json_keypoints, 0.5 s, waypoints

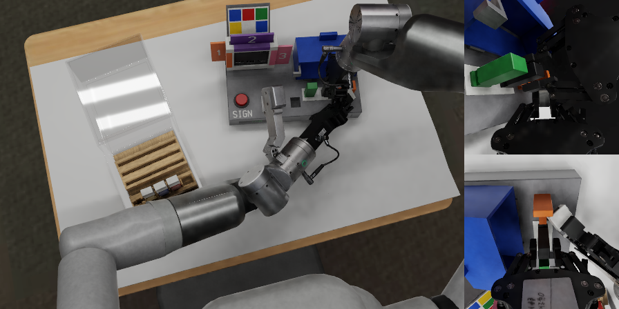R 437 -259 81, 3 10 -99, -98 22 0, 21. L 403 -278 71, 55 -81 -19, -29 -40 87, 13. Camera 116 32 1058, 24 -7 -97, -27 -96 0
{"right": {"points": [434.1, -270.9, 200.6, 457.2, -263.6, 81.3, 417.3, -254.6, 81.2]}, "left": {"points": [336.9, -180.8, 93.7, 398.7, -284.6, 84.9, 408.2, -271.4, 56.6]}}

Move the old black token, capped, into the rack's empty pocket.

{"right": {"points": [434.9, -269.4, 200.2, 447.9, -259.7, 80.9, 428.4, -255.3, 80.8]}, "left": {"points": [336.7, -182.5, 93.8, 400.0, -283.9, 79.4, 405.8, -275.9, 62.0]}}
